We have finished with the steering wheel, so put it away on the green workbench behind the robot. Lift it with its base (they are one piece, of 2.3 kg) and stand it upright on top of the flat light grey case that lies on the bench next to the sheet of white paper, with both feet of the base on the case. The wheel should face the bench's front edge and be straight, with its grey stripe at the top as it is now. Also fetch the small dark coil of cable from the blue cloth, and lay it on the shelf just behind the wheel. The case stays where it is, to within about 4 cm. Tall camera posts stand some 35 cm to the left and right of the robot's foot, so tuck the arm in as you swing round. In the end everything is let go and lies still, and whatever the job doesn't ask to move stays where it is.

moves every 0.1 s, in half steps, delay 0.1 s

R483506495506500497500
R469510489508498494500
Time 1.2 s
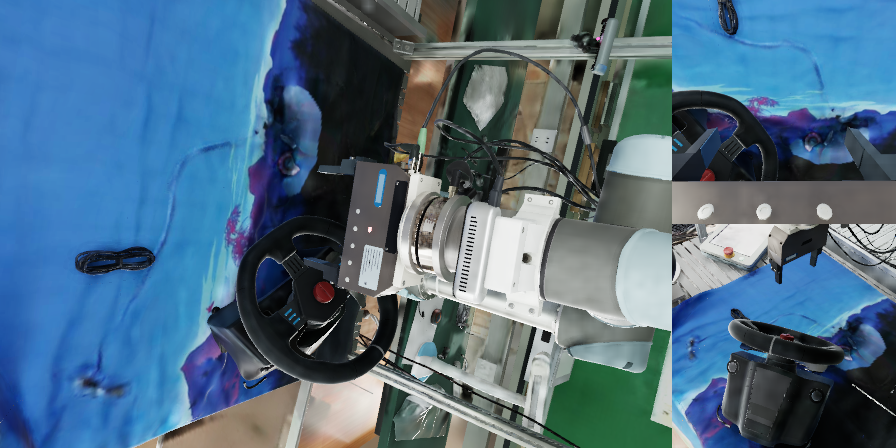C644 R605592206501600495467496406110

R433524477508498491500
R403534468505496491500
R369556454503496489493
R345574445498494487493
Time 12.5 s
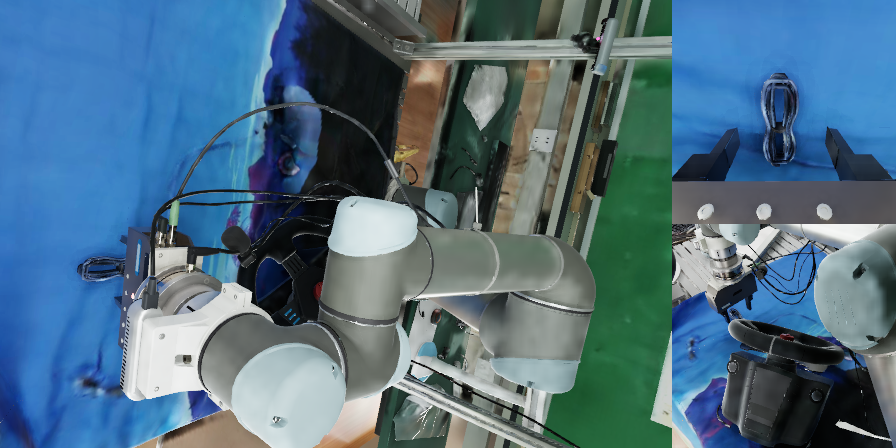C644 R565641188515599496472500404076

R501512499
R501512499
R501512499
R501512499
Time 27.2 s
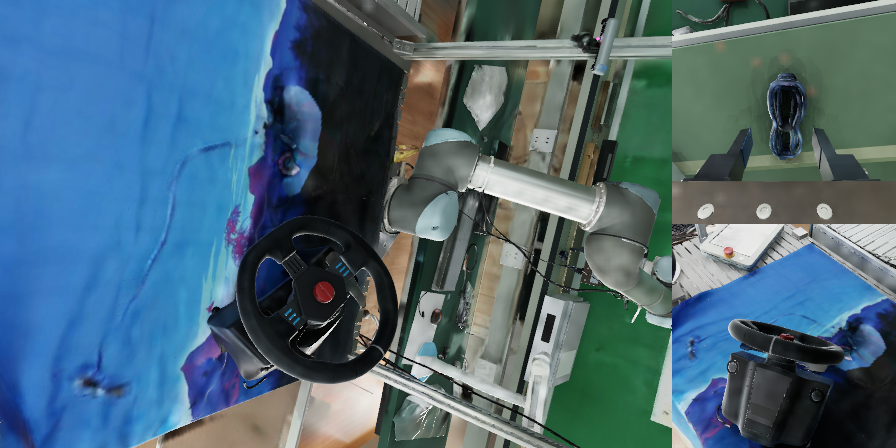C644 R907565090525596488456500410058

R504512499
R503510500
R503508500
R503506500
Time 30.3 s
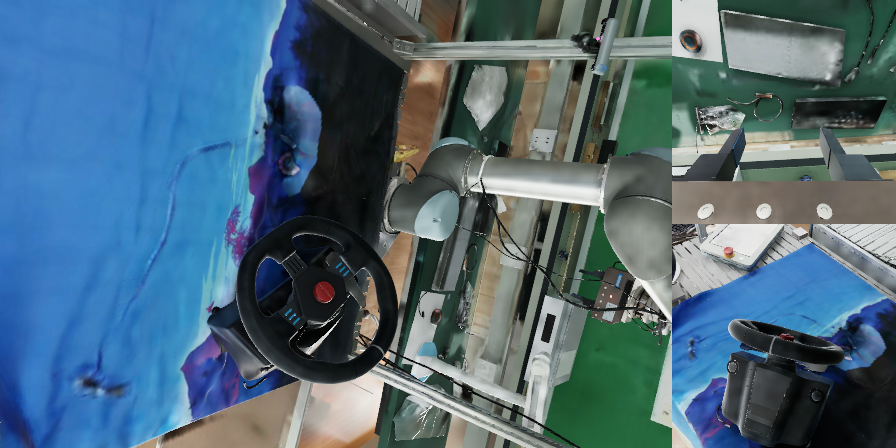C644 R833545101522598500469507405065

R266482536507486510500
R266480536506486511500
R264480537504486510500
R263482538504486510500
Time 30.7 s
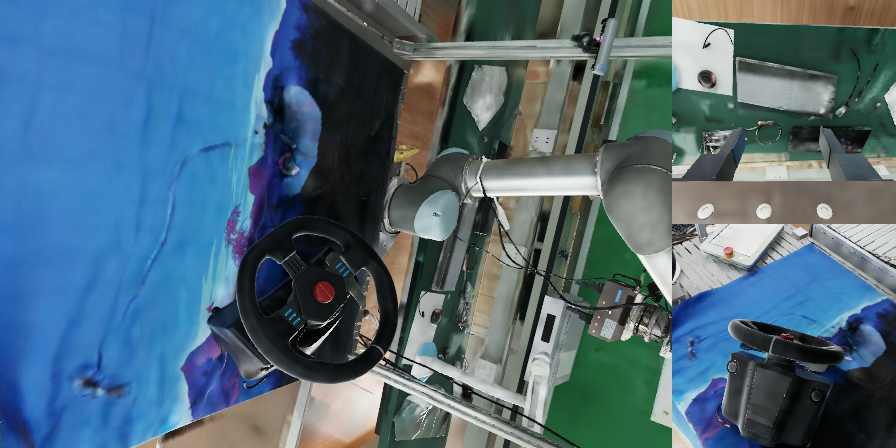C644 R804543105518598504475508404065

R265482540503484508500
R266484544503484508500
R267486545504484507500
R269486550503484506500
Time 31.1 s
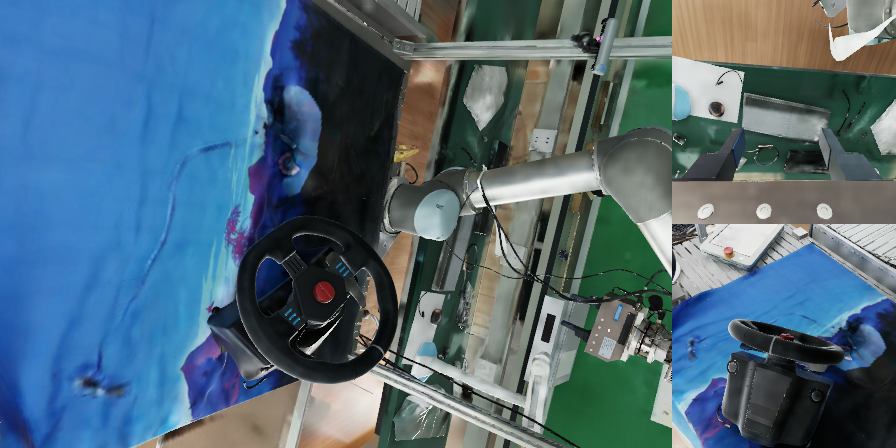C644 R775541109513599506480509402065

R269488553504484504500
R271488557506482503500
R271490560506482503500
R272492564507482501500
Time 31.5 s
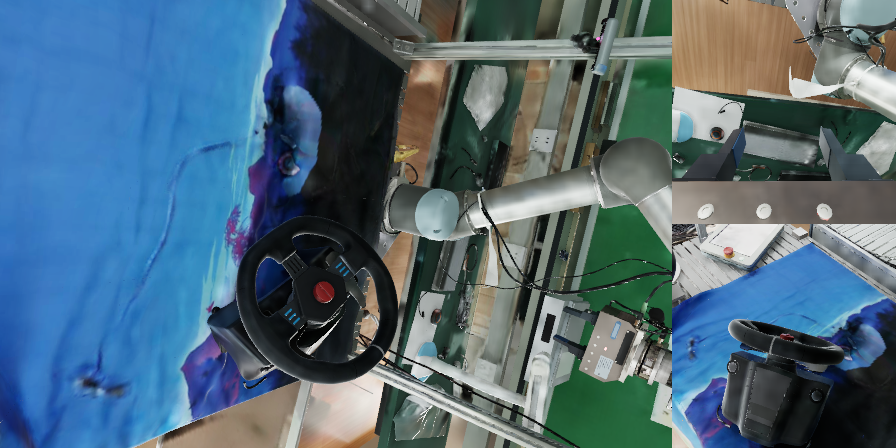C644 R747539114511599508487510401065

R272494567508482500500
R272496569511482500500
R271500571511480500500
R269506569511480500500
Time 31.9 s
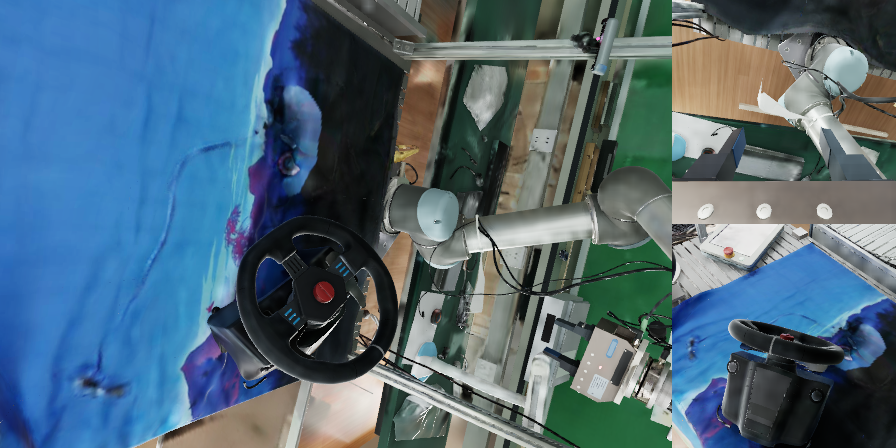C644 R720538121509599512494513401065

R268512568513480501500
R266522564513480501507
R268530560513480504507
R268542554513480504511
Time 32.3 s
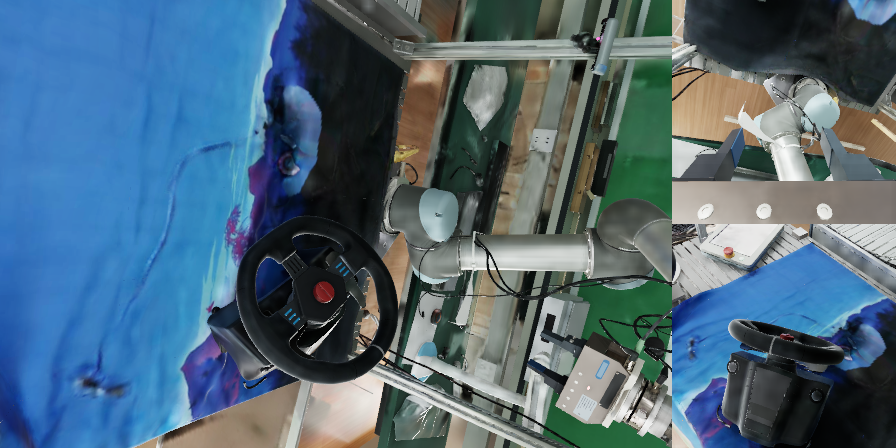C644 R692539128508598518503518402069

R268550548513480507507
R269564541513480507513
R270572537511478508509
R279588531510480510514
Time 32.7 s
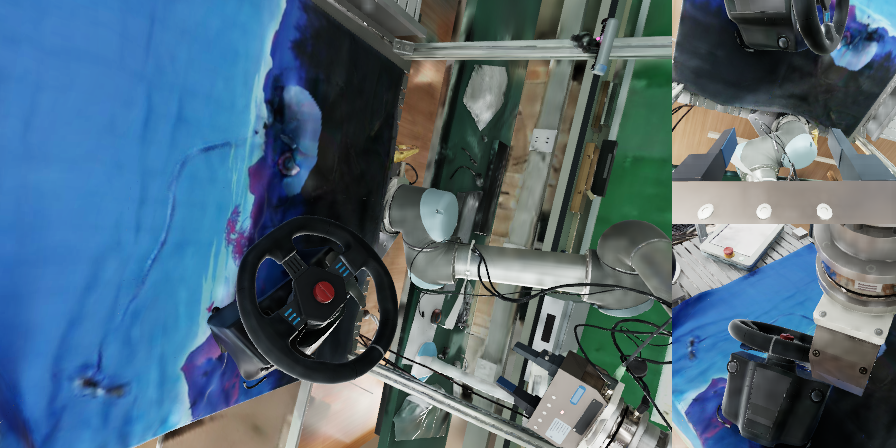C644 R664545134503597523510523403083

R286598530510480510509
R321614530509484508509
R352624533507486507505
R397618532504490504500
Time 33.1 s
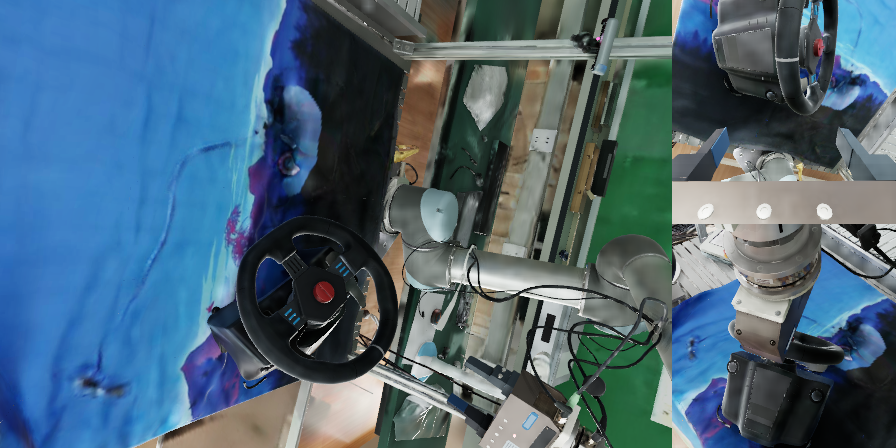C644 R639556137497596527517527405096

R433608530503494503500
R461578523
R479550516
R489528509
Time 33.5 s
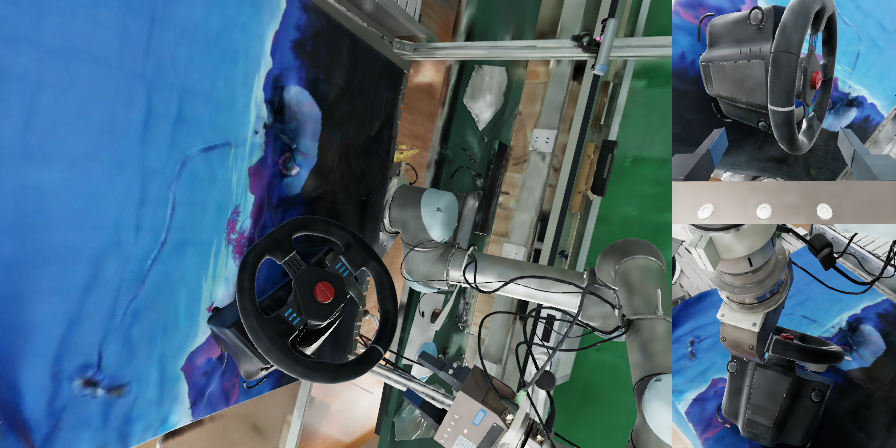C644 R629568140495596528520529406098

R496514504
R497506503
R500504503
hold
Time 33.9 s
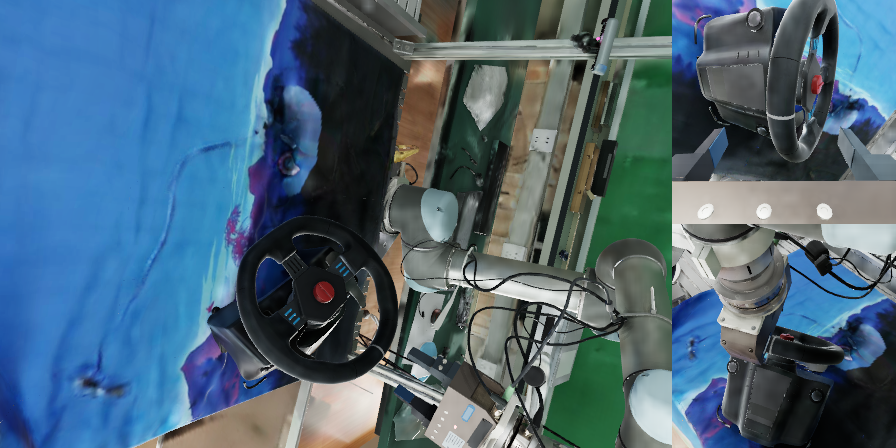C644 R628571141495596529520529406098

hold
hold
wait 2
R499512501500500500496
R497526506
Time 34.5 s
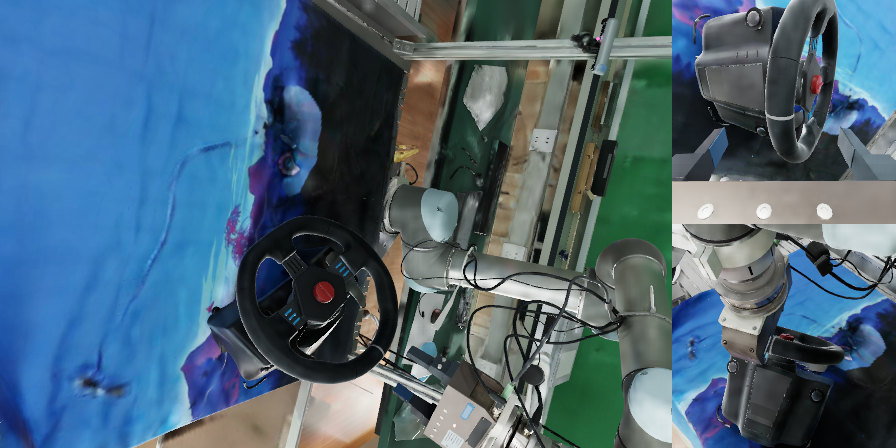C644 R628571142495596529520529406097

R496548513500500500489
R496568518500500500491
R496578521500500500487
R495584523500500500492
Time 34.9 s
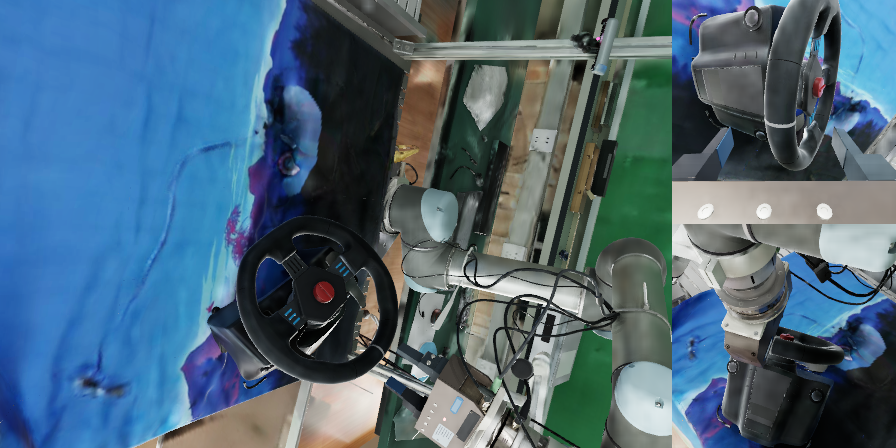C644 R628576143495596529520529406086

R496574518500500500493
R496562516
R497542511500500500460
R499526507500500500460
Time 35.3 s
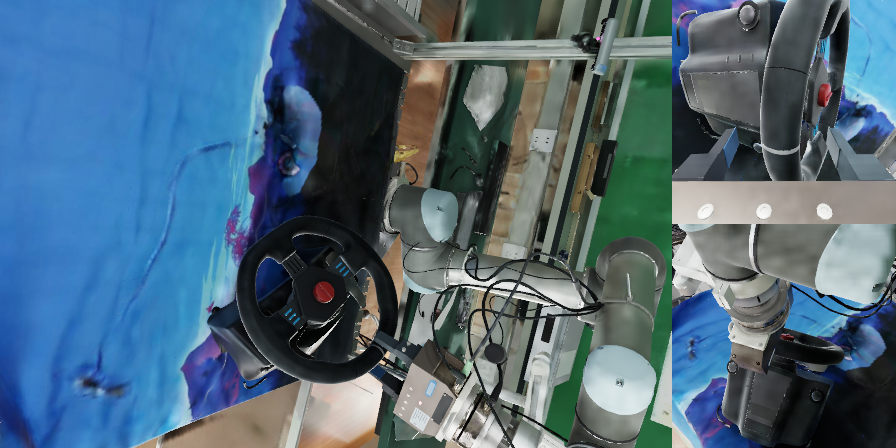C644 R628585145495596529520529406072

R499514504500500500460
R499506501500500500460
R500502500500500500464
R500502500500500500468
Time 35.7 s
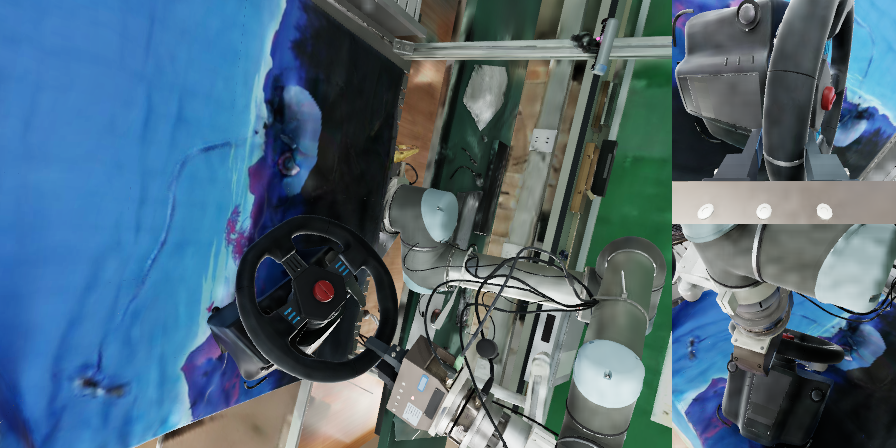C644 R627587146494596529520529406032

R501502501500500500468
R501502501500500500468
R501494501
R501486501
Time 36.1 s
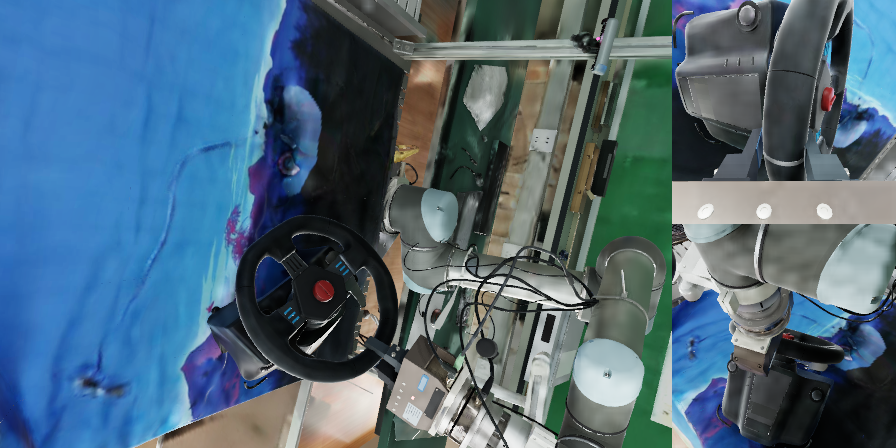C644 R627587146494596528520529406032

R503470500
R503454500
R499436499
R496426499
